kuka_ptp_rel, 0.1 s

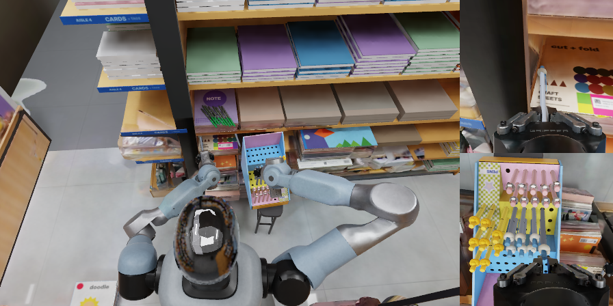R joints -105 -38 73 125 -38 17 -43, 490 -163 213, 56 13 -82, -23 97 -1, 9. L joints 20 -73 22 -85 -70 21 -69, 681 119 59, 80 21 -56, 25 -97 0, 9. Camera -141 -49 1286, 55 2 -83, 4 -100 0

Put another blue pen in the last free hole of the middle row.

R: GRIP(0.0)
L: PTP_REL {A1 -0.05, A2 -0.17, A3 -0.02, A4 -0.57, A5 -0.21, A6 0.14, A7 -1.12}
L: GRIP(0.0)
